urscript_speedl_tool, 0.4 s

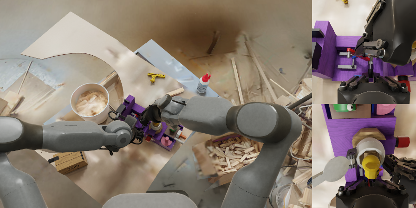R -70 1045 446, -46 84 29, -52 1 -85, 5. L -62 1092 401, 22 88 42, 86 2 -50, 12. Camera 1113, 1 90 44, 100 -1 0

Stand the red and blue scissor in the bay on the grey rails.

speedl(in_tool([0.000, 0.000, 0.000, 0.00, 0.00, 0.00]), a=5) # right
rq_move(255) # right
speedl(in_tool([-0.010, 0.001, 0.003, 0.00, -0.03, 0.01]), a=5) # left
rq_move(255) # left
